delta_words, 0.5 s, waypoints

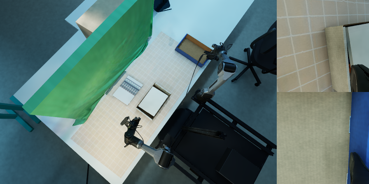R 688 1173 588, 13 98 13, 79 -2 -61, 8. L -15 1071 9, 21 79 57, 59 -57 57, 0. Camera 1218, 0 98 21, 100 0 0

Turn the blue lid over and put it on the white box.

R left 8 up 63 near 1 tipaway 9 ccw 2 tipright 2 close 8 L tipaway 0
